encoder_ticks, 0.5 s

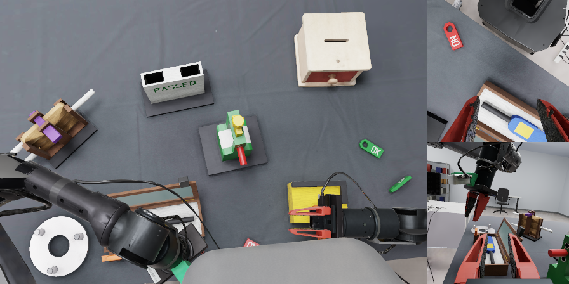R joints -14 113 -40 119 -21 0, 197 -94 210, 12 98 13, 98 -14 11, 27. L joints -34 147 -23 3 78 26, 156 120 181, -23 -20 -95, -52 85 -5, 49. Camera 211 64 921, 22 -3 -98, -12 -99 0
1894,3339,1594,3404,1814,2047,27,1662,3721,1783,2082,2931,2346,49

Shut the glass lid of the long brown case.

1894,3339,1594,3404,1814,2047,27,1648,3741,1688,2058,2963,2505,49
